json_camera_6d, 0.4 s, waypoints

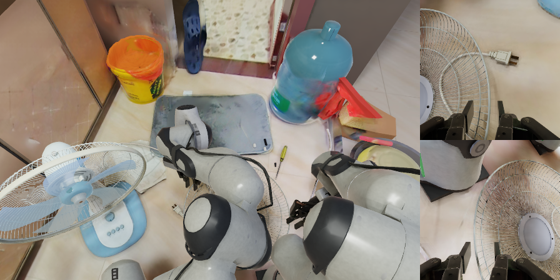R 309 309 946, -54 63 56, -81 -57 -14, 35. L -77 191 1060, 1 87 50, -87 -24 43, 35. Camera 1080, 0 -52 -86
{"right": {"position": [0.309, 0.309, 0.946], "rotation": [-0.228, 0.530, -0.817, -0.810, -0.568, -0.143], "gripper": 0.035}, "left": {"position": [-0.077, 0.191, 1.060], "rotation": [-0.495, 0.433, -0.753, -0.869, -0.240, 0.433], "gripper": 0.035}}

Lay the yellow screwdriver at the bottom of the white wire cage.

{"right": {"position": [0.324, 0.298, 0.923], "rotation": [-0.230, 0.534, -0.814, -0.828, -0.546, -0.125], "gripper": 0.035}, "left": {"position": [-0.078, 0.182, 1.051], "rotation": [-0.494, 0.432, -0.755, -0.870, -0.243, 0.430], "gripper": 0.035}}
